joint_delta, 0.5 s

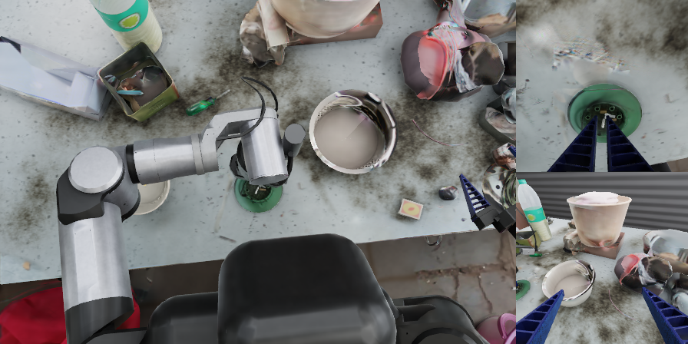R joints 74 -51 -52 -125 12 -42 -9, 248 -416 257, 89 37 -26, 39 -92 1, 103. L joints -81 27 -72 -95 76 88 24, 300 -11 33, 0 1 -100, -34 -94 -1, 14. Camera 140 7 1026, 18 -2 -98, -10 -99 0

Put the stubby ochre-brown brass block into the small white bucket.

L507494494505492493500499
